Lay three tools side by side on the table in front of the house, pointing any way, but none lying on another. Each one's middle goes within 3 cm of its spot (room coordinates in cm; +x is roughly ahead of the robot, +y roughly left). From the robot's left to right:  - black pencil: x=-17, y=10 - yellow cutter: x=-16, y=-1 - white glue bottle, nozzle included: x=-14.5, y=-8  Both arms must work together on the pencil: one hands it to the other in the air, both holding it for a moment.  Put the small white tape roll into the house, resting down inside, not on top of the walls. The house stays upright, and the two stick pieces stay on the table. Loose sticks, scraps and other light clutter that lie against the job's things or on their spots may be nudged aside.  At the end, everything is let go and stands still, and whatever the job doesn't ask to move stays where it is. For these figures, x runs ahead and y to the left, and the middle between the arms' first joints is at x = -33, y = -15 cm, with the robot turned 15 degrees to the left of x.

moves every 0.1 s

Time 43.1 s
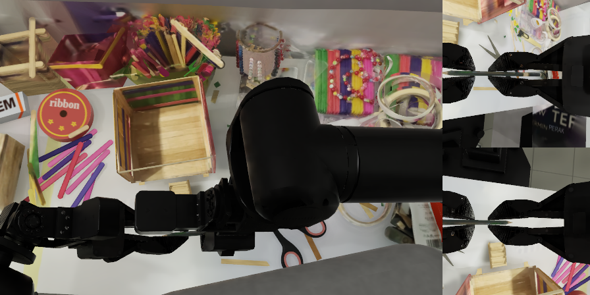C574 R491694270474597499497500600008e577619270 L484697269579562502503500400007e405639187

R500500500500500500524
R500500500500500500520
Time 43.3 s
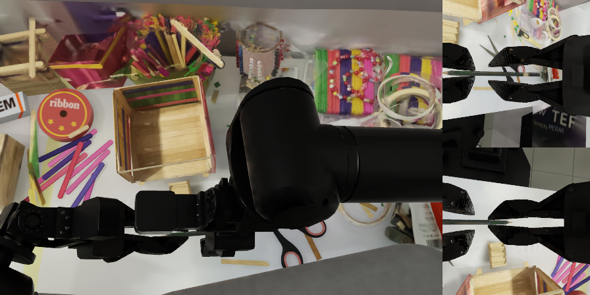C574 R491694270474597499497500600025e577619270 L484697269579562502503500400007e405639187

R500500500500500500508
hold
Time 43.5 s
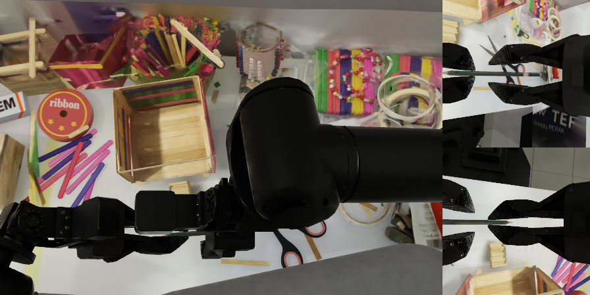C574 R491694270474597499497500600029e577619270 L484697269579562502503500400007e405639187

hold
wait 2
R508488502 L486502498
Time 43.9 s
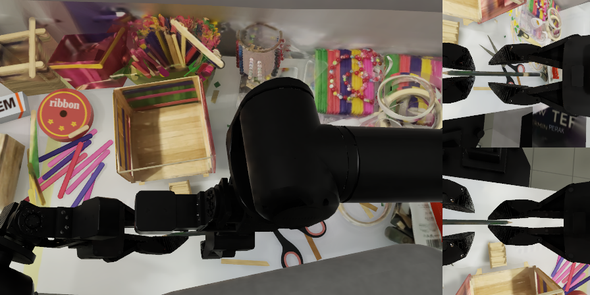C574 R491693270474597499497500600029e577619270 L484696269579561502502500400007e405639187

R516477503 L472505496501501500494
R531476517501498498500 L456514498503511505494
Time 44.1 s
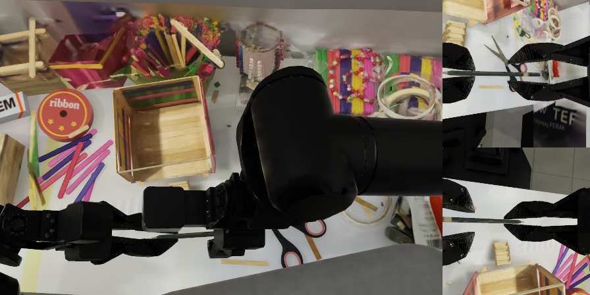C574 R494690270474597499497500600029e579617271 L480697268579561502502501400007e404638186

R543482528502495494500e533446513 L450520501504521509494
R550497540504494491506e529437512 L457520510505527512494
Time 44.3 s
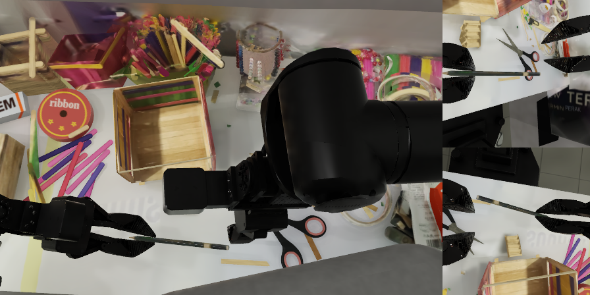C574 R503686277478597498492500600030e587605274 L469702267573567488481503402007e397636195

R550509543504492490506 L468519511506529512494
R554516542503492488507 L474518512507531512494
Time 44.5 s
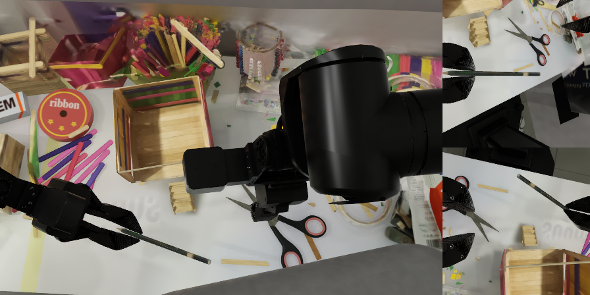C574 R510687283482598499487499599033e590596275 L464704269567572479465505406007e395636203

R553516541502492488505 L473519511506531512494
R552516541502492489506 L474518512506530511494
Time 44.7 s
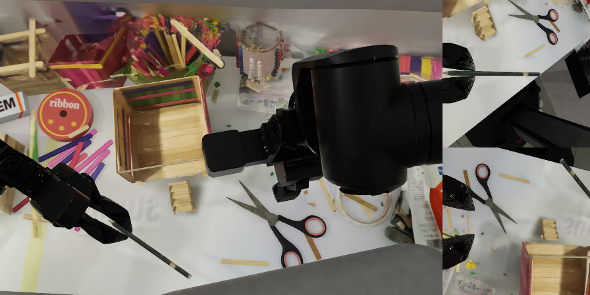C574 R521691294491600500479498598037e592587276 L457709270551579466440504420007e394636216

R553516542502492489500 L474519512506530511494
R552516540502493488506 L483524514504522508494e507497543
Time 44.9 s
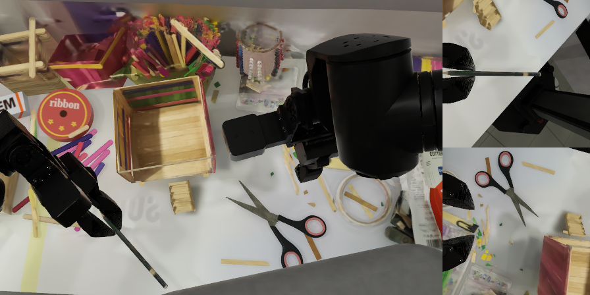C574 R531694302498600501473498596040e592583276 L453713273538584461425503434007e396636225

R552515541502493488500 L493528516502513505494e510499538
R547519538502493491505 L494523508501506504494
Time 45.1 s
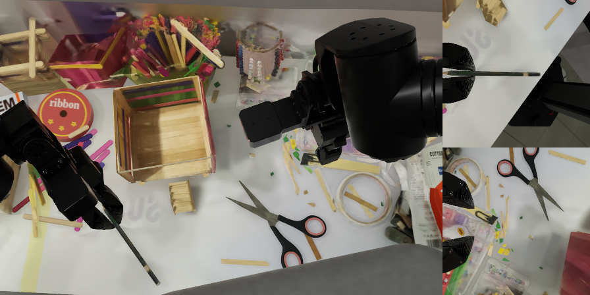C574 R537697308504600502468499595042e591581276 L451718275533585459421501439007e397636231

R547524537502495492500e502509499 L500516503
R535525524500498495500e502515499 L501508500
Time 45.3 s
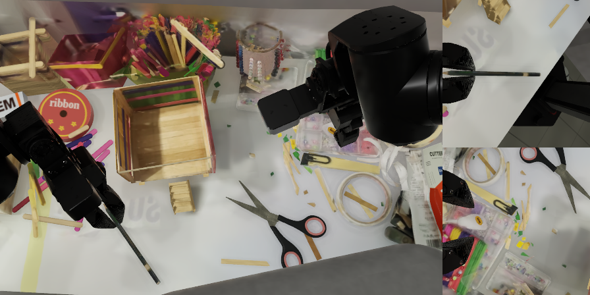C574 R548702319510599505464499593045e592582276 L451721276531586459420500440007e399637233

R522524512 L500502500e496494506
R512515503 Le495493505
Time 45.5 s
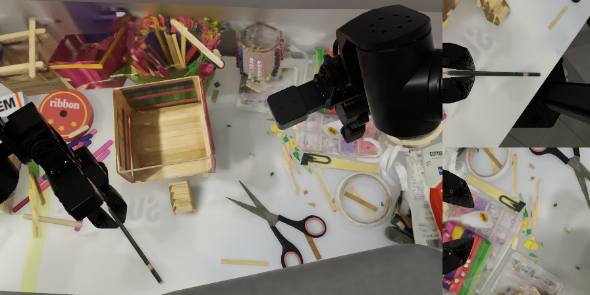C574 R551705321510599505463499593045e592584276 L452721276532585459420501440007e398636233

R506506499 L496500499
R501502498 L499501499
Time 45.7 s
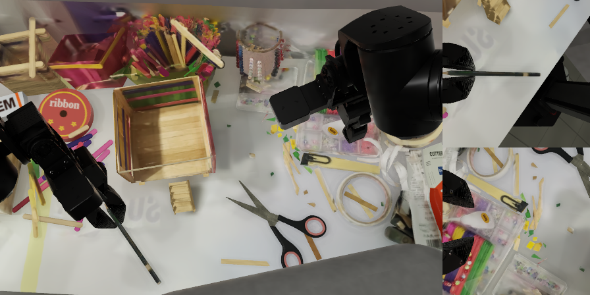C574 R552706321511599505464500593045e592585276 L451721276531586459420501440007e398635234

R501501499
R501501499
R501502499
R501501498
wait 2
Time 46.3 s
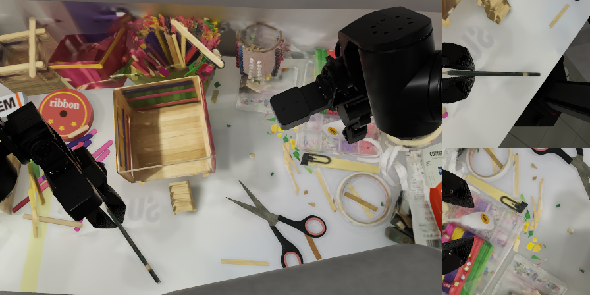C574 R552707320510599504464500593045e592585276 L451721276531586459420501440007e398635234

hold
hold
R500510499500501500500 L500500500500500500516
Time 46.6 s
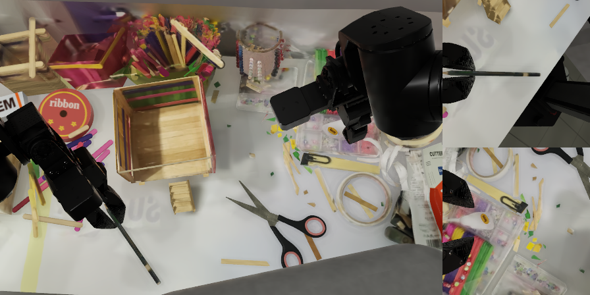C574 R552707321511599504464500593045e592586276 L451721276531586459420501440008e398635234

R500519498500503499500 L500500500500500500516
R499522496 L500500500500500500513
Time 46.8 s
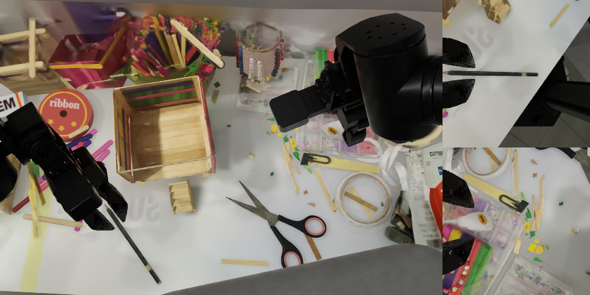C574 R553711320512599504466500594045e591589276 L451721276531586459420501440018e398635234

R497519496500502500500 L500500500500500500506
R499514499 L497487499e489488502
